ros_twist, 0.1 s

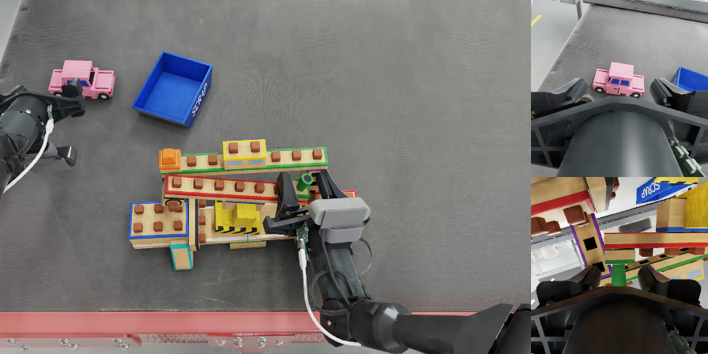R 345 -100 154, 98 20 -8, -17 95 27, 45. L 538 326 134, 88 -2 -47, 4 -99 13, 75. Camera -6 -4 840, 46 -5 -88, -4 -100 3

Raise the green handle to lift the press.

right_twist: {linear: {x: 0.008, y: 0.009, z: -0.017}, angular: {x: 0.04, y: 0.15, z: 0.01}}
right_gripper: {position: 0.040}
left_twist: {linear: {x: -0.002, y: 0.000, z: -0.007}, angular: {x: 0.02, y: 0.03, z: 0.00}}
left_gripper: {position: 0.074}
